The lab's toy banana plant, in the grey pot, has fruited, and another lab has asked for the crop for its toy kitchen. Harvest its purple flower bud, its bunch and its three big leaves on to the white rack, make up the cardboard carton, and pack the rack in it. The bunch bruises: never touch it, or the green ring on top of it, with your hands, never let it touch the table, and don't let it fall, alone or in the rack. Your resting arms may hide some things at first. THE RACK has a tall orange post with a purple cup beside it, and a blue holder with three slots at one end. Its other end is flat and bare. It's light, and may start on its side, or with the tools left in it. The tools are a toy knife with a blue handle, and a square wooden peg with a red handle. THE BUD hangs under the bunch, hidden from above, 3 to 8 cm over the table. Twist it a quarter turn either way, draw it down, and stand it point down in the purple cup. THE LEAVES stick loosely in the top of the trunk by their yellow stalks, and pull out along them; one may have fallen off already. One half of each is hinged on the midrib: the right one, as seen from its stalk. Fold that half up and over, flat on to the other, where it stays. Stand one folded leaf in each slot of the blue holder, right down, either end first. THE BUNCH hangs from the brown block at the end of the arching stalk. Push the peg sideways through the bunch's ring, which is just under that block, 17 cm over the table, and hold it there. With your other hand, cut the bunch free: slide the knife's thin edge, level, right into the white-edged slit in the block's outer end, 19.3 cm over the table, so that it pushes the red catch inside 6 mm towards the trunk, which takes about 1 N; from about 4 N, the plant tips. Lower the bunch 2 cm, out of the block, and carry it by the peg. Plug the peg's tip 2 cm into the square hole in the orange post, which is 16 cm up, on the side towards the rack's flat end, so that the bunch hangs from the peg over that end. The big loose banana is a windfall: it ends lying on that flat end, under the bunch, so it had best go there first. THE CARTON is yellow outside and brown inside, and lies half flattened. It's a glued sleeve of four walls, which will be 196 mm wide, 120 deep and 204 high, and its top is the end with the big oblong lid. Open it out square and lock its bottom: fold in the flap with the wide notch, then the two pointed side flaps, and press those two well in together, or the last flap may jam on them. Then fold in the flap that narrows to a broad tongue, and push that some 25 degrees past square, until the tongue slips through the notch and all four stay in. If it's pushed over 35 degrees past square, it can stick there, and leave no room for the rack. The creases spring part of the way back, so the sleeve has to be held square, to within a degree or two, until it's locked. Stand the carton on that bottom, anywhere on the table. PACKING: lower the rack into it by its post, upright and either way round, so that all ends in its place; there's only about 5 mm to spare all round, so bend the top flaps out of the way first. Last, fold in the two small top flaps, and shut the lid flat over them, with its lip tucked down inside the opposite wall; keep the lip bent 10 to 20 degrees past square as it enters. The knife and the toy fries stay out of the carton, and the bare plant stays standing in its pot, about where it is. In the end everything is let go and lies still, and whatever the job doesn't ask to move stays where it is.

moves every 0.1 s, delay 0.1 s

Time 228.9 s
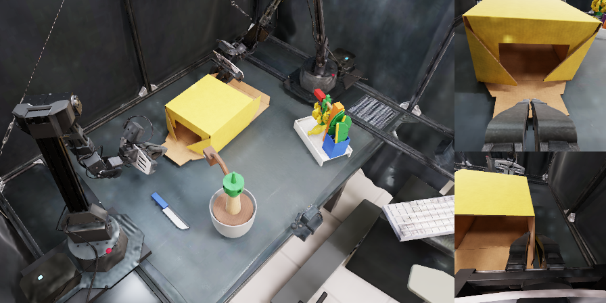C551 R477716495431537438430488571003 L446718427568541561431508572000

L488505487
L486505489
L488506489
L492505490
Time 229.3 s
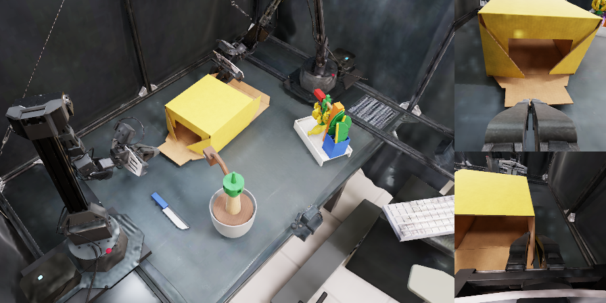C551 R477716495431537438430488571003 L441718426568540561431507572000

L494506490497501499500
L495506490497501499500
L494506491497500499500
L495506491497500499500
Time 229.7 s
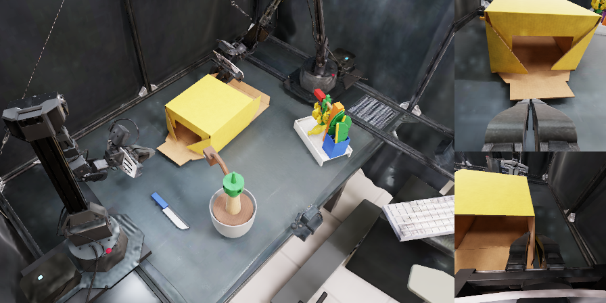C551 R477716495431537438430488571003 L438718424568540561431506572000

L497506492496500499500
L500506492496501498500
L502505493497501498500
L502505494497500499500
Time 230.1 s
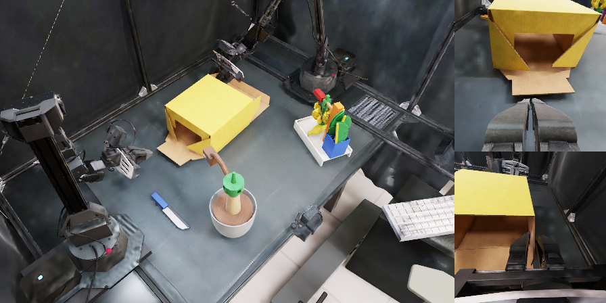C551 R477716495431537438430488571003 L436718424568541561431507573000

L502506495497500499500
L503506495497500499500
L502504496
L502503496
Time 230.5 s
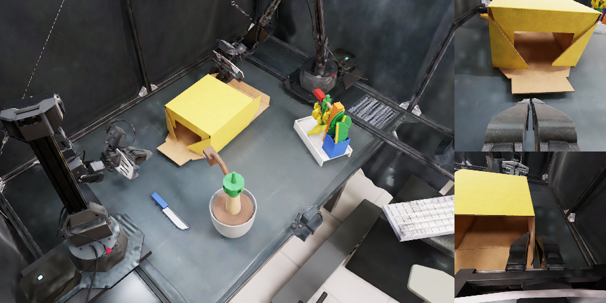C551 R477716495431537438430488570003 L436719423568541560431508572000

L502502496
L501501498
hold
hold
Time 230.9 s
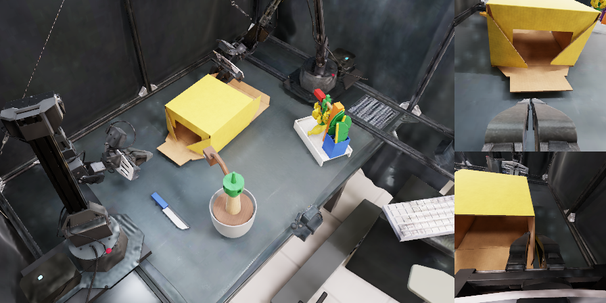C551 R477716495431537438430488570003 L436720423568541560431509572000

hold
R499499501498500500499 L503507502
R500500502496500500499 L503514505500499500500
R500499502494499500499 L505518508
R499499504493500499499 L506519509500499499500
R499499505493500499499 L508515513
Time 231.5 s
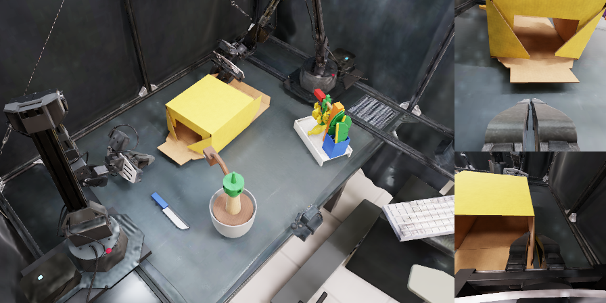C551 R478716495432534435429491570003 L437725423568543560430511571000

R498498505493501499499 L511510517
R499499504495501499499 L514504521
R498499502 L517499523
R498499502 L515491521
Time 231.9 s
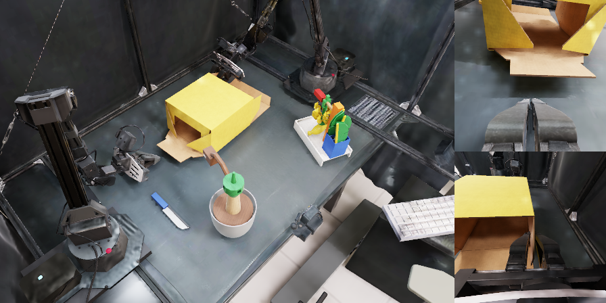C551 R478716496432530434429496571003 L441729427568542560430512570000

R498499502 L512484518
R498499502 L508475516503499501500
R498499502 L506469515504499502500
R499499502 L506469515504499502500
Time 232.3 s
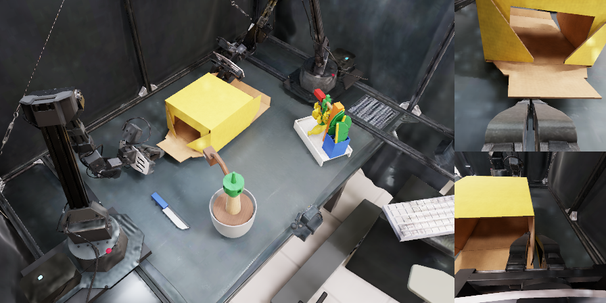C551 R478716496432530433429497571003 L444725431567543560429513569000

L507471513504499502500
L509475513505499502500
L510476515506498502500
L511477517506498502500
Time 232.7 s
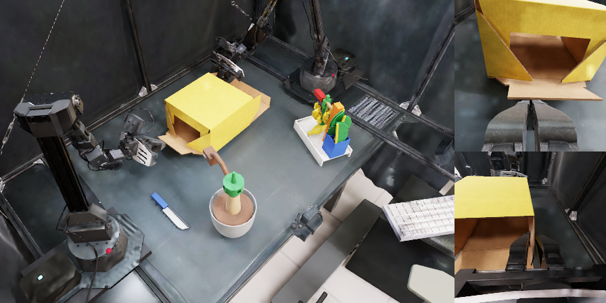C551 R477716496432530433430497571003 L446719434565544562427511568000

L513477519506497503500
L514479520506497502500
R500500498 L515478521506498502500
R500500497 L513480520506499501500
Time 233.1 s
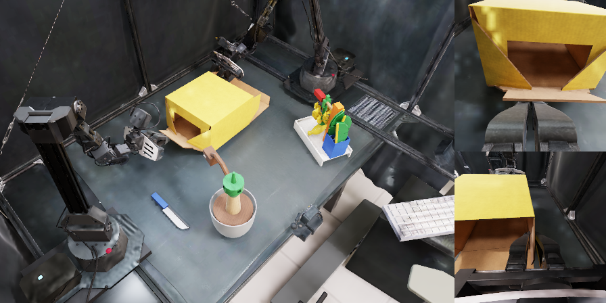C551 R477716497431530434430497572003 L450715437561545565425507565000

R500500497 L511481519506499501500
R500501497 L510483517506499500500
R500500497 L510482516506500500500
R500500496 L510483516506500501500
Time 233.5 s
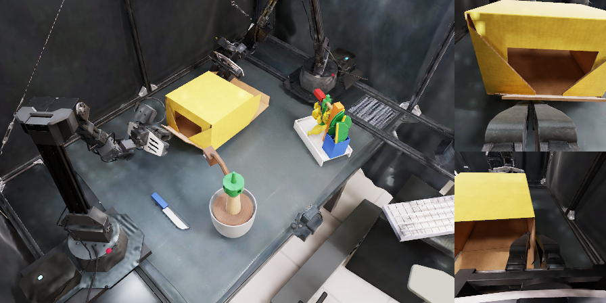C551 R477716497431530434431497572003 L452714440559545567423505564000

R500500497 L510483516506500501500
R500500498 L510482516506500500500
L508483514505501500500
L507484512505501499500
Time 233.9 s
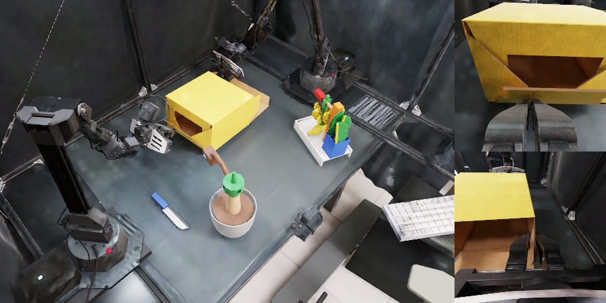C551 R477716497431530434430497572003 L454713442557546568423503563000

L506484510505501499500
L506485509505501499500
L506484510505501499500
L506485509505501499500
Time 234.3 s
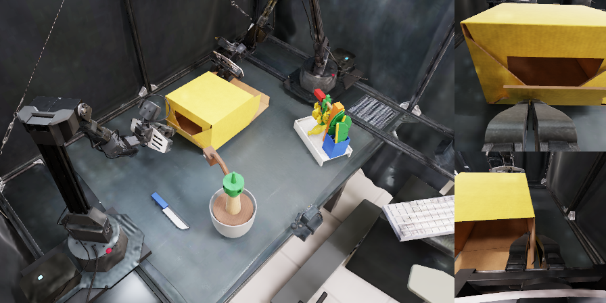C551 R477716497431530434430497572003 L454713443557546568423503564000

L504487508504500499500
L502490505503500499500
L501493503
L501497501
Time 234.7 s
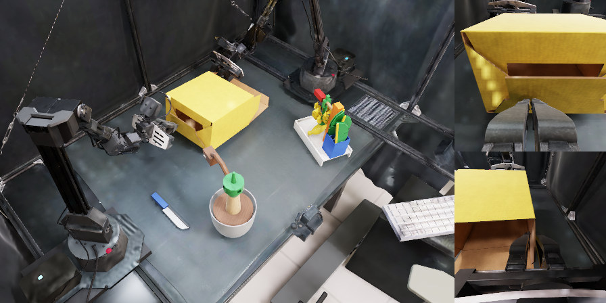C551 R477716497431530434430497572003 L455710445558543569423501564000

hold
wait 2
L497499498496500504500
L495499496492499507500
R500500499502500499498 L493500495495499506500
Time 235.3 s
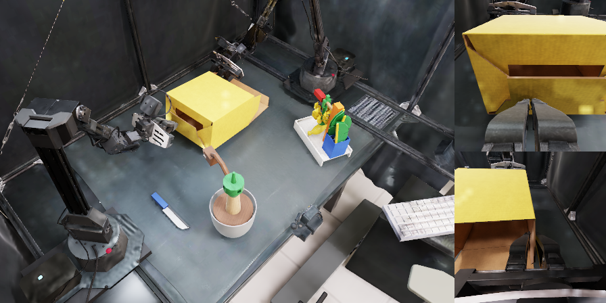C551 R477716496431530434430497571003 L455709445557545568423501564000

R499500500503500498498 L492503495499500502500
R498499500504500497498 L491506495501500499500
R497498500504500497498 L488507494502500498500
R498498500505501497498 L487511492501499497500
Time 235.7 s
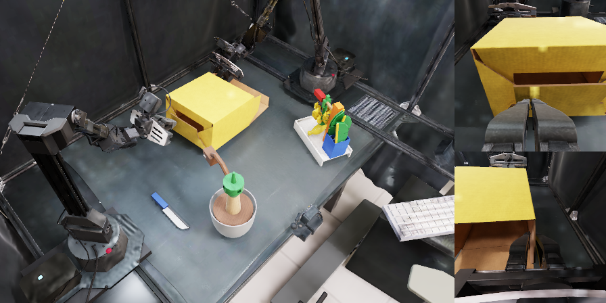C551 R477716495433534434429497571003 L454706445557545569424499565000

R498499500505501497498 L485514492500498497500
R498499501503501498498 L492513497498498498500
R499498502 L498512500497498499500
R499499502 L502511502496499500500
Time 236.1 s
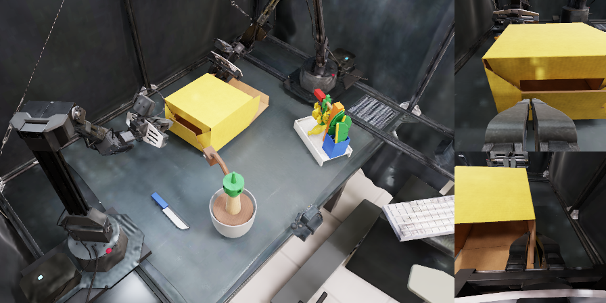C551 R476716495434538436429497571003 L452706445558540571423499564000

R499499503 L502509501496500501500
R499499503 L503509502497500501500
R500499502 L504509502497500501500
R500499502 L504508503497499500500
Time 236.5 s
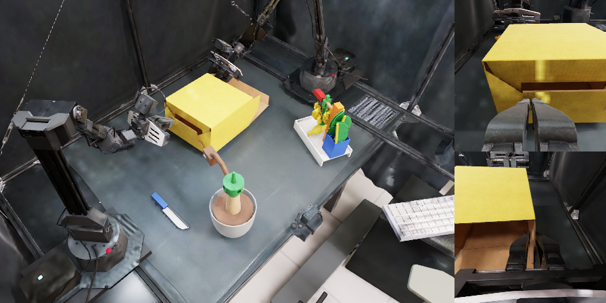C551 R476716495434539436429497571003 L453706446558540571423499564000

R500499502 L505508504497500501500
R500499502 L504508503497500501500
L502508501497500501500
L501509498497500500500
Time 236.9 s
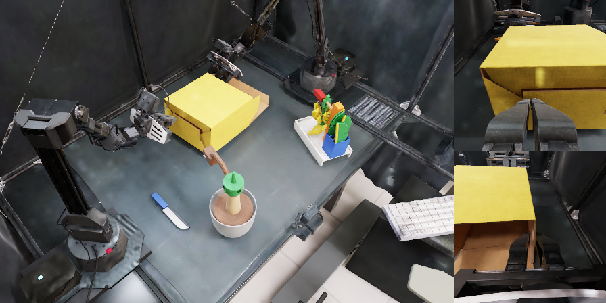C551 R476716495434539436429496571003 L454706448558540571423499564000

R500499502 L500510498497500500500
L500510497497500500500
L500510497497500500500
L499507498
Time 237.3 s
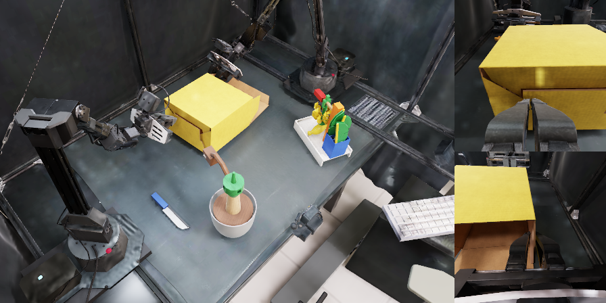C551 R476716495434539436429496571003 L454707448558540571423499564000

L500506498
L499504498
L499503498
L499502498
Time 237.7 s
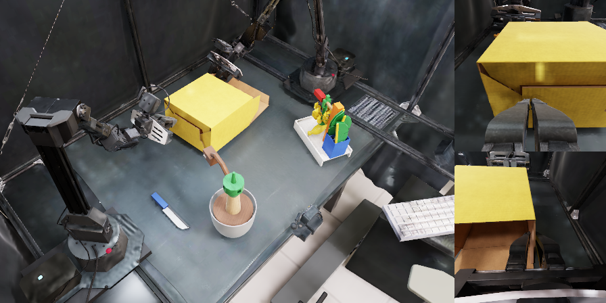C551 R476716495434539436429496571003 L454708448558541570423500564000

L500502498
L500502498
L500501499
hold
L502500502499500501500
L506500506498500501500
L508499510
L511497512499500501500
L509497509
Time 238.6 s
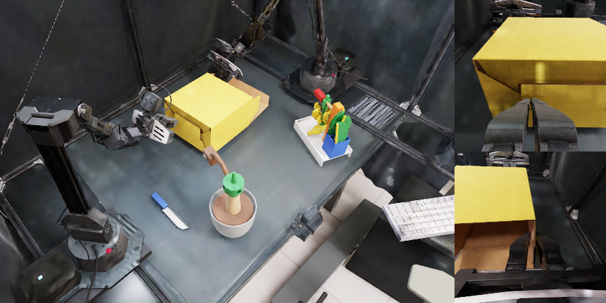C551 R476716495434539436429496571003 L455709449557544569422501563000

L509496509
R500500498 L511497509
R500500497 L511497510
R500500495 L512496511
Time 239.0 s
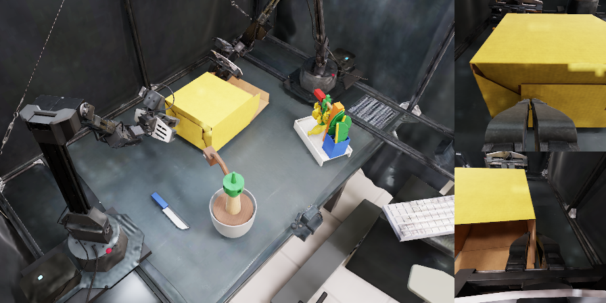C551 R476716497433539437430496572003 L456710450556546569422502562000

R500500495 L512495512
R500500495 L511495512
R500500494 L511494510
R500500494 L508493508
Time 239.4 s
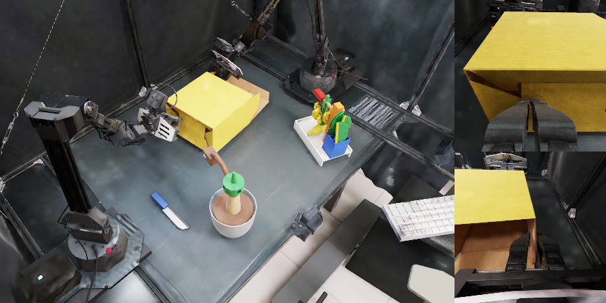C551 R476716497433539437430496572003 L458712452556546568422502563000

R500500496 L506493506
R500500496 L506493506
R500499496 L505493506
R500500496 L506492506
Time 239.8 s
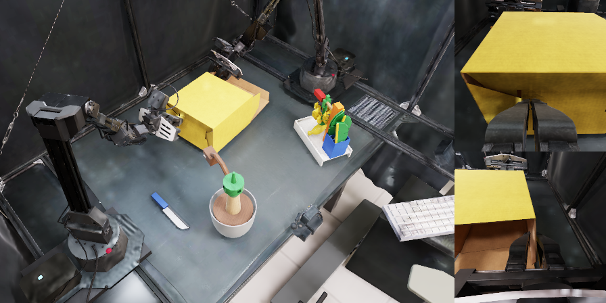C551 R476716496433539437430496572003 L459712453557546568422502563000

R500500498 L503494505
R500500500 L500496504
R500501502 L499498502
R500500503 L499498502
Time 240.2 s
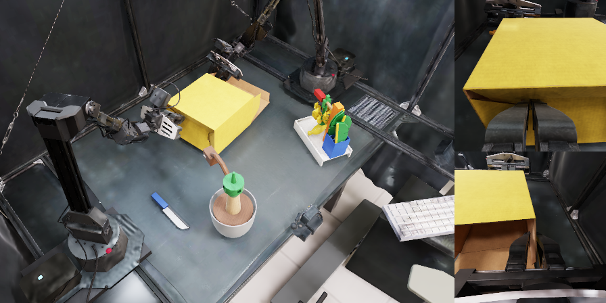C551 R476716495434539436429496571003 L460710454557545569423501564000

R500501502 L499499502
L499499501
R500501502
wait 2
L495501493501498499500
L491502484502497499500
L487504476501497498500
L483506470500497498500
R499500502 L477501467
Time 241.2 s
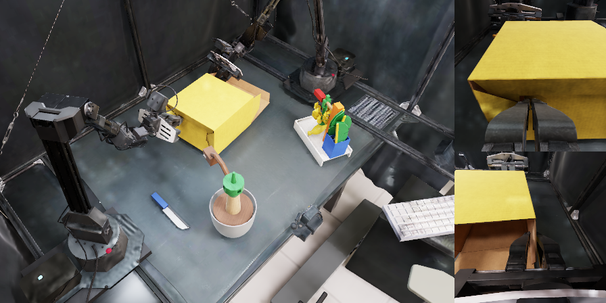C551 R476716495434539436429496570003 L458710450556541572421500562000

R499500503 L473496463498499501500
R500500502 L473494464497500502500
R500500502 L480498472497500501500
R500500502 L484501475496501501500
